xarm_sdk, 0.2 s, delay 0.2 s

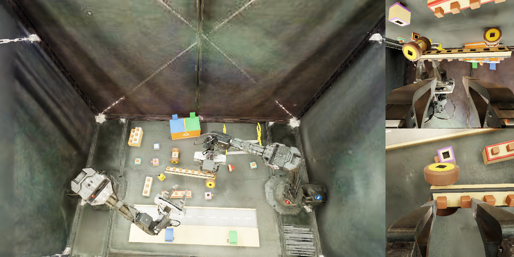R 77 -64 121, -56 2 -83, 12 99 -6, 45. L -19 68 158, 81 -43 -40, 44 89 -7, 43. Camera -224 7 1240, 44 1 -90, 3 -100 0
right.set_servo_cartesian([76.7, -64.0, 120.8, -176.2, -33.6, 171.1])
right.set_gripper_position(704)
left.set_servo_cartesian([-18.6, 67.8, 157.7, -169.7, 65.9, 163.2])
left.set_gripper_position(665)

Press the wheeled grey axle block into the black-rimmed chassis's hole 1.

right.set_servo_cartesian([81.9, -82.8, 115.0, -172.3, -16.9, 176.6])
right.set_gripper_position(0)
left.set_servo_cartesian([10.8, 82.5, 147.4, -171.7, 48.4, 168.1])
left.set_gripper_position(569)
